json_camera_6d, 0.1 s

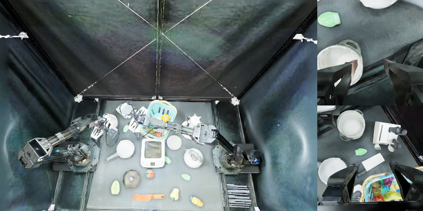R -157 84 1136, -47 0 88, 53 -80 29, 65. L -345 170 1184, 4 45 89, -49 79 -37, 45. Camera 1255, 2 -43 -90
{"right": {"position": [-0.157, 0.084, 1.136], "rotation": [-0.705, -0.600, -0.378, 0.527, -0.800, 0.287], "gripper": 0.065}, "left": {"position": [-0.345, 0.170, 1.184], "rotation": [0.871, 0.423, -0.248, -0.489, 0.788, -0.375], "gripper": 0.045}}

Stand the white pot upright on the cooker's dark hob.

{"right": {"position": [-0.157, 0.084, 1.136], "rotation": [-0.704, -0.601, -0.378, 0.528, -0.799, 0.287], "gripper": 0.065}, "left": {"position": [-0.357, 0.155, 1.196], "rotation": [0.873, 0.436, -0.218, -0.487, 0.785, -0.382], "gripper": 0.046}}
